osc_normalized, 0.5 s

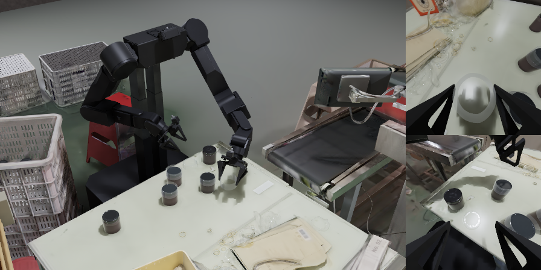R 216 -59 120, 72 40 -57, 49 -87 0, 85. L 532 -74 114, 28 -67 -68, -92 -38 0, 72. Camera 1447 -1054 1251, -61 56 -56, 68 74 0

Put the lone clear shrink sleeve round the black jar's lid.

[0.000, 0.000, 0.000, 0.000, 0.000, 0.000, -0.71, -0.377, 0.209, 0.004, 0.001, 0.002, 0.121, -0.30]
